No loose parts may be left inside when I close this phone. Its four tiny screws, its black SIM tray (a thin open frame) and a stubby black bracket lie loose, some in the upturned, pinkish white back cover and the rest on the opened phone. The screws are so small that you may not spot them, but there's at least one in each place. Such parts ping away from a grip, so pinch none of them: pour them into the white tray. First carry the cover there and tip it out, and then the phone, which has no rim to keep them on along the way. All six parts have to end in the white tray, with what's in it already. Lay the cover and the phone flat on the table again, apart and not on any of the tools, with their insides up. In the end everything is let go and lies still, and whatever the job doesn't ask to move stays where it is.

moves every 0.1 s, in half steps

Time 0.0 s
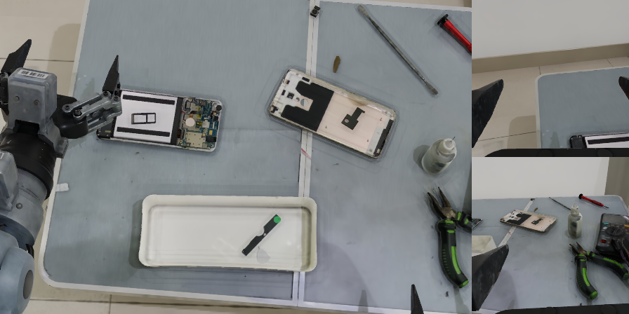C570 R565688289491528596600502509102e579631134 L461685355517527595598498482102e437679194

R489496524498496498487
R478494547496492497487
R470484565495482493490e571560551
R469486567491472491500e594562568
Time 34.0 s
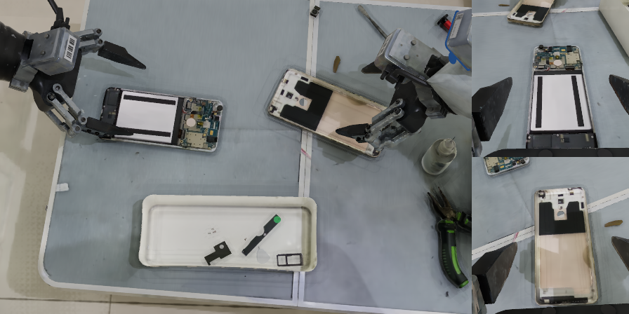C570 R541704344443578524541502591088e624647244 L480703343586550490489498401088e395625273

hold
hold
hold
hold
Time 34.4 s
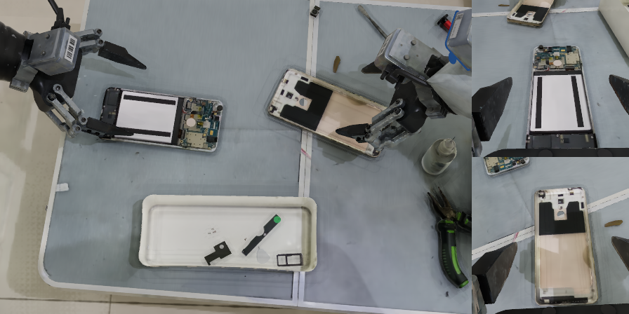C570 R541704344443578524541502591088e624647244 L480703343586550490489498401088e395625273

hold
hold
hold
hold
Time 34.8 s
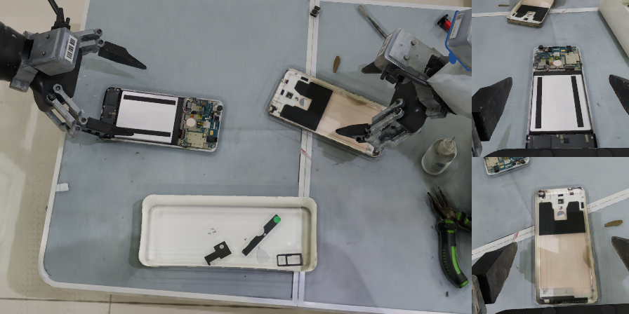C570 R541704344443578524541502591088e624647244 L480703343586550490489498401088e395625273

hold
hold
hold
hold
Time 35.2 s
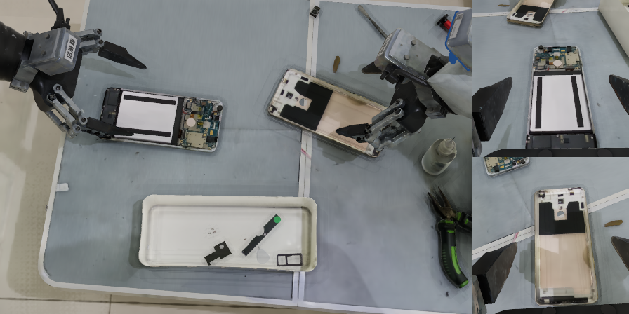C570 R541704344443578524541502591088e624647244 L480703343586550490489498401088e395625273

done
